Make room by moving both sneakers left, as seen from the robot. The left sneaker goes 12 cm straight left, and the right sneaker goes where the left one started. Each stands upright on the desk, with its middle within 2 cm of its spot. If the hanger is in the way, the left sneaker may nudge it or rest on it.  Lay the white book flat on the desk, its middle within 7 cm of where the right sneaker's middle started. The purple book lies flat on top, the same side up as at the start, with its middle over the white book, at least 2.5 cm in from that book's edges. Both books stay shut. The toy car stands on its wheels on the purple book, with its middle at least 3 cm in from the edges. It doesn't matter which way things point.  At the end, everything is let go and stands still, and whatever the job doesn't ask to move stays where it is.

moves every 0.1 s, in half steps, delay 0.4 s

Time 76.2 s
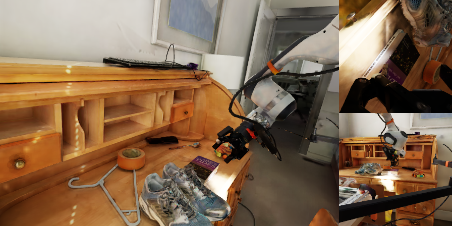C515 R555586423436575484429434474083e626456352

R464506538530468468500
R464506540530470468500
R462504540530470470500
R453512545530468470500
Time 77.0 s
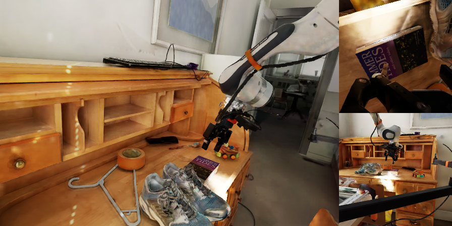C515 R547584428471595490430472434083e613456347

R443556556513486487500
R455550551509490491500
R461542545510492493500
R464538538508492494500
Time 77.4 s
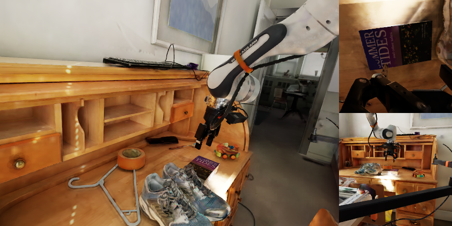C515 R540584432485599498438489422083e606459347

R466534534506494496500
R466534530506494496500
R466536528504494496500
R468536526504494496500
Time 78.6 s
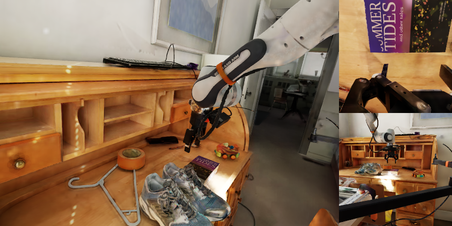C515 R533589439492600505445500417083e598467350

R487518509
R490510507
R496502502
R498496500
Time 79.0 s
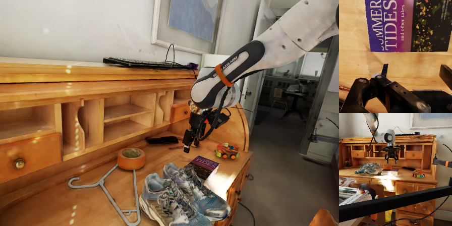C515 R532592440492600505445500417083e597469351

R502494498
R502494496
R504496496
R504496496
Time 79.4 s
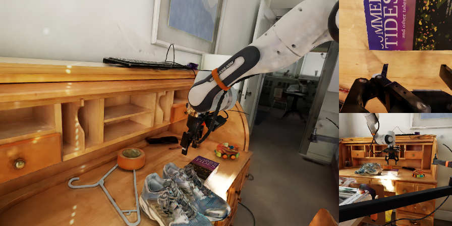C515 R531594441492600505445500417083e596472352

R504496496
R504496496
R504496496
R504496496
R504496496
R504496496
R504498496
R502500494
R502502496
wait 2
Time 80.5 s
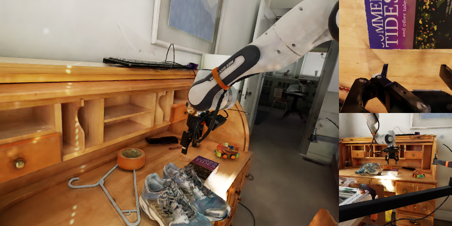C515 R531593441492600505445500417083e596471352

hold
hold
hold
R487516509498500494500
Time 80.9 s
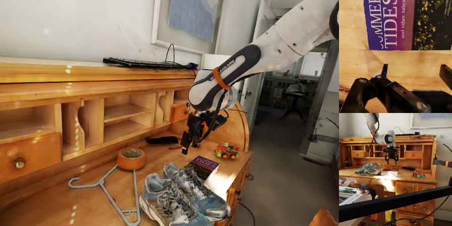C515 R531593440492600505445500417083e597471352

R473534518493500488500
R467554522491500487500
R460570531493500488500
R466580530497500492500
R474582526
R479576521
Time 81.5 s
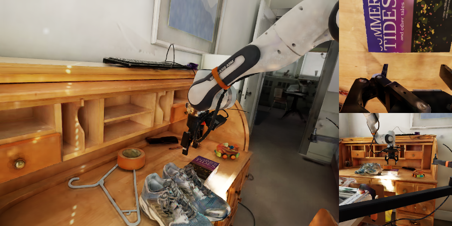C515 R531594440496600502445499417083e596474353

R483570517
R483564517
R483564517
R489554513
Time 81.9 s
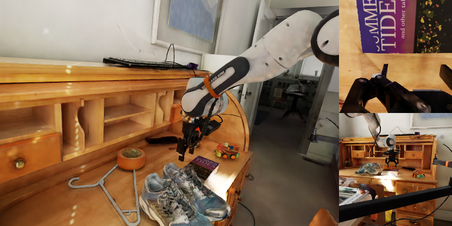C515 R529604441499600499445499417083e593482356

R496546506
R502532502
R508522496
R515516491
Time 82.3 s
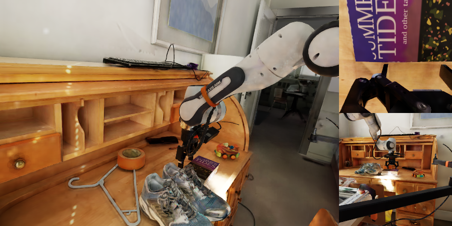C515 R529611441500600499445499417083e591486357

R523512485
R531508478
R537506476
R539504476
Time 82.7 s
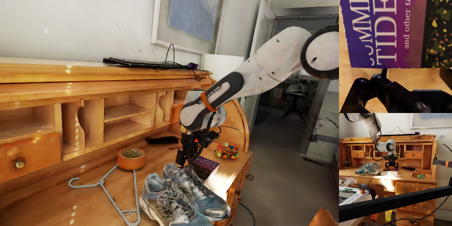C515 R530614441499600500445499417083e591487358

R539502476
R531502482
R529502484
R527502486
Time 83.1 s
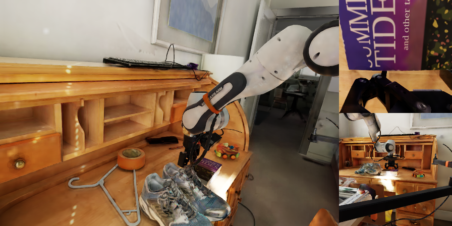C515 R533615438499600500444500417083e592484357

R527502486
R523502490
R523502490
R523504490
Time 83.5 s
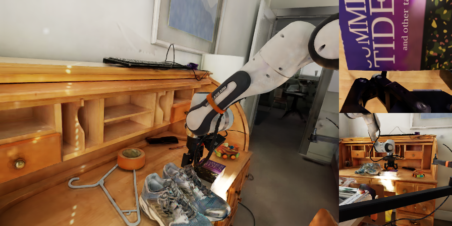C515 R536615436499600500444500417083e593481356

R525504488
R522504493
R518504495
R514504499
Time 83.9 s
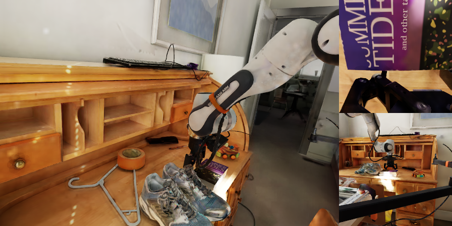C515 R538614434499600500444500417083e594480356

R512504501
R510504501
R510504501
R510504503
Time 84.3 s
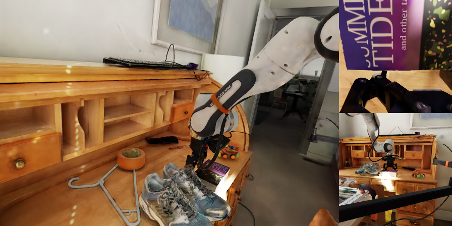C515 R539615433499600500444500417083e594478355

R508502503
R504500504
hold
hold
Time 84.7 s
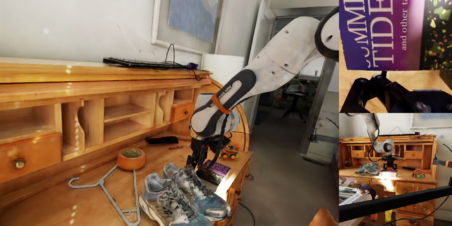C515 R540615433499600500445500417083e594478355

hold
hold
hold
hold
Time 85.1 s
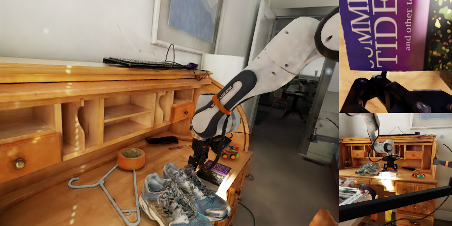C515 R541615433500600501445501416083e594478355

hold
R496500498
R496500498
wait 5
R492484506
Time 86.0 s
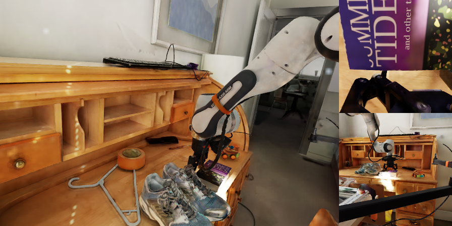C515 R540615433500600501445500416083e594478355

R485468511
R481436513
R481410511
R499384508498494498500
R514370505496488498500
R543396519496482496500
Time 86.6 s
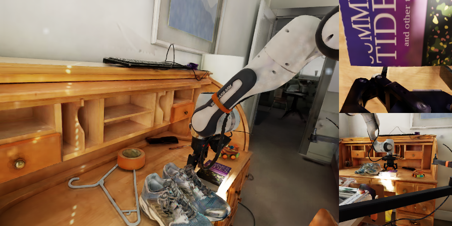C515 R539612434499600502445501416083e595476354

R568428532498480496500
R581462539498480496500
R587486549498482496500
R584496555498482496500
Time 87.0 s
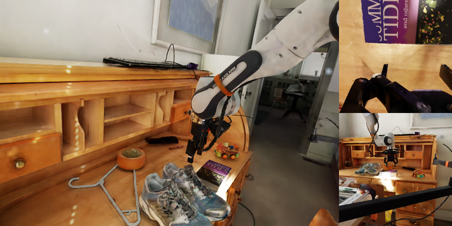C515 R538594436498600502449500414083e598470351

R578498559498482496500
R572494564498482496500
R569492570498484498500
R565494574498484498500
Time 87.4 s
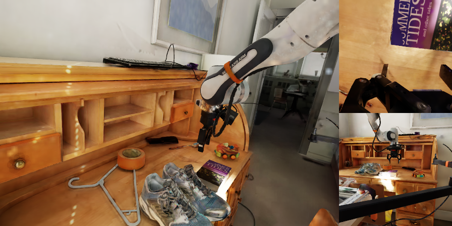C515 R550589444498600502457501410083e603466352

R565498578498484498500
R563502580498484498500
R561506580498484498500
R561508582498482498500
